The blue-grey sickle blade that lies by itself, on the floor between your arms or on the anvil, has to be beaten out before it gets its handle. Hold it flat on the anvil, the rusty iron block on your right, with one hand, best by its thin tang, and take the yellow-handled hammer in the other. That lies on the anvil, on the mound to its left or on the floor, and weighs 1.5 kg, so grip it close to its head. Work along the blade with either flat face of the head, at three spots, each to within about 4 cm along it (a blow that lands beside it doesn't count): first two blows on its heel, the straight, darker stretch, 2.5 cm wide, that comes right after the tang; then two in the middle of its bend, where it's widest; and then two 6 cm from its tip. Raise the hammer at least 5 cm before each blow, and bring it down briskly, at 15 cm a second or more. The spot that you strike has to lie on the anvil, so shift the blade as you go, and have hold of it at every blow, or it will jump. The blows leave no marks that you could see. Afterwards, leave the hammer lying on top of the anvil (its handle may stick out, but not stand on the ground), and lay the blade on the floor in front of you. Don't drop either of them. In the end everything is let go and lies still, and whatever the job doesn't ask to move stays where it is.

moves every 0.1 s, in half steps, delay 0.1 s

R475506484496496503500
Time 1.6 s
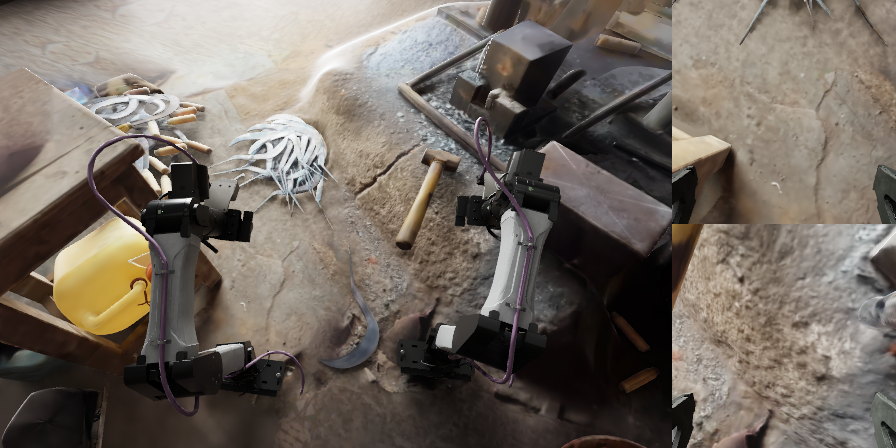C558 R584663359504589545599501489090 L436662352506587548599500488090

R450512468492490503500
R447512464492490503500
R444514453490490504492
R444518444488492504492
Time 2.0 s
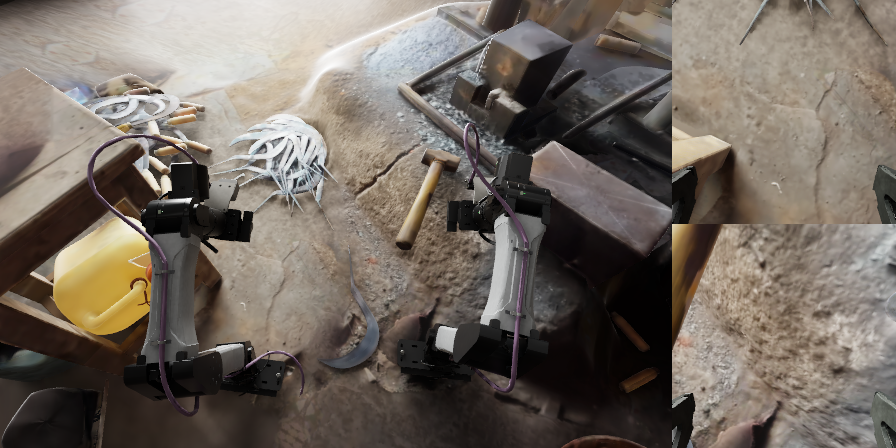C558 R577664356501590543600502495088 L436662352506587548599500488090

R435526438485490505495
R453520449488494504500
R455522449487494504493
R452526445487492504493
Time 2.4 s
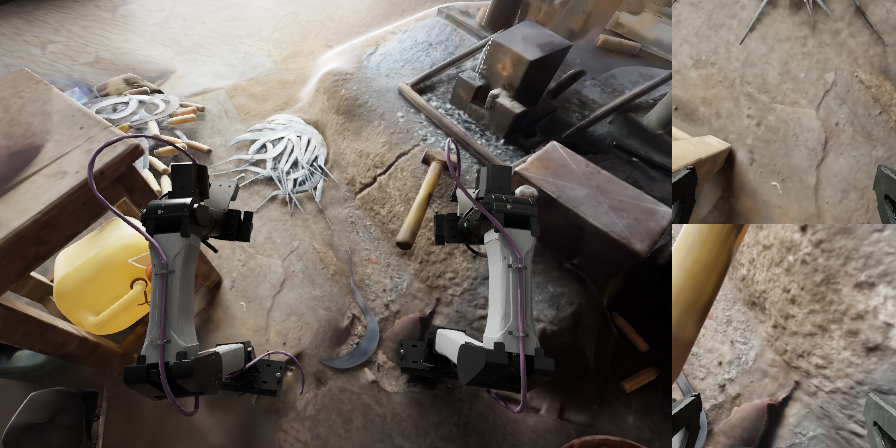C558 R568667349496592539600503502081 L436662352506587548599500488090

R439534437483486505500
R457524448486492502500
R458526452486492500493
R452534453484490501493
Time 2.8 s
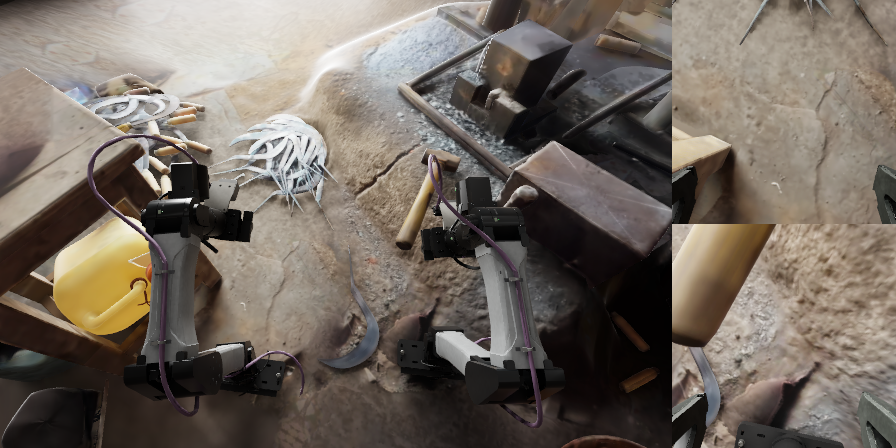C558 R559671341491594533599505511075 L436662352506587548599500488090

R440544445482486501500
R461530458486492500500
R462530466486494500491
R455536471486492498491
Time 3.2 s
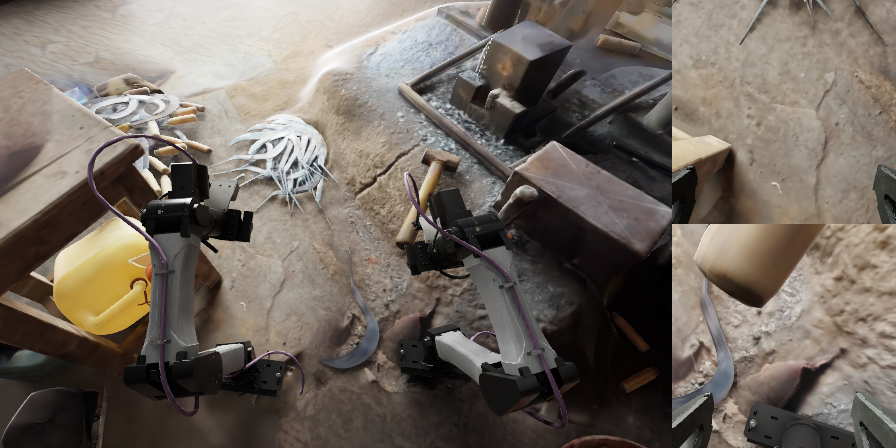C558 R550676335488596525598507521068 L436662352506587548599500488090

R440548465483484497495
R458536477488492498500
R457536487491496497494
R452542490491494495494
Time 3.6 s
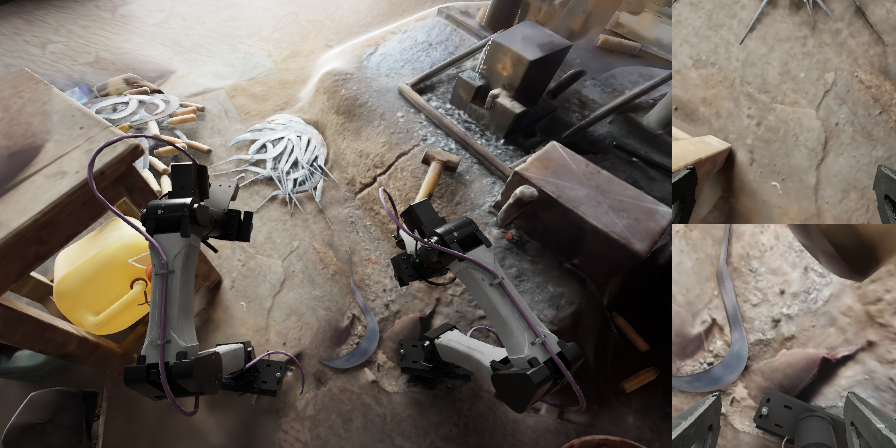C558 R542682330487598516595508530062 L436662352506587548599500488090

R437554484489488494500
R454540491491494495500
R458542493493498495500
R456548491495496495500
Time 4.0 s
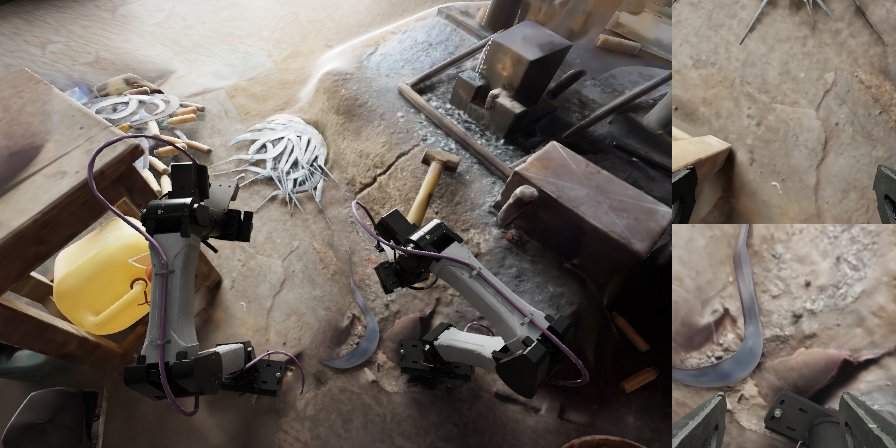C558 R534689327489599509593507537057 L436662352506587548599500488090

R447564484490492491500
R462550490493496493500
R471546495495498493500
R477542494497498494500
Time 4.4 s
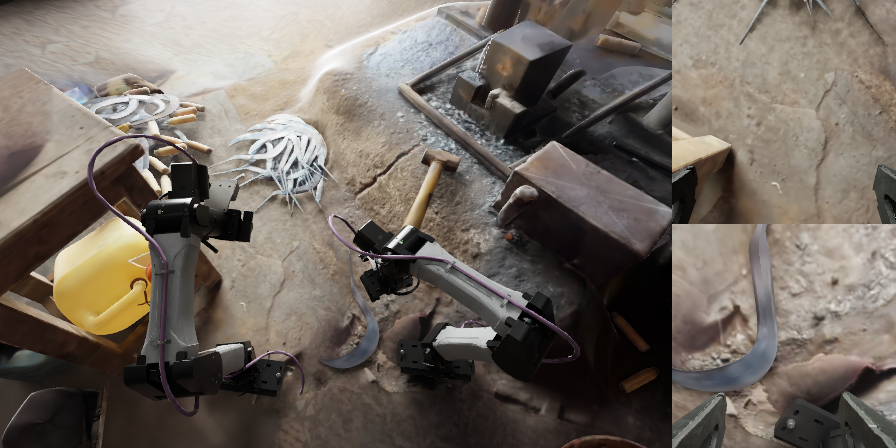C558 R526698325492600503591506541057 L436662352506587548599500488090

R478546489495496493500
R482542491496496490500
R485534492497498492500
R491526493497498494500
